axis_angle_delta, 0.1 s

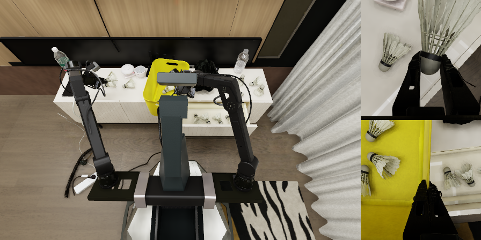R 399 -43 184, 57 -3 -82, -14 -99 -6, 3. L 512 447 136, 52 -53 -67, -71 -70 0, 23. Camera -198 -29 950, 48 1 -88, 2 -100 0

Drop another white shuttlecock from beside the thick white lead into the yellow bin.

right position: 0.0 0.0 0.0; gripper: 0.0
left position: 0.0 -5.1 3.9; rotation: 0.31 0.07 -0.95 1.6; gripper: 0.0
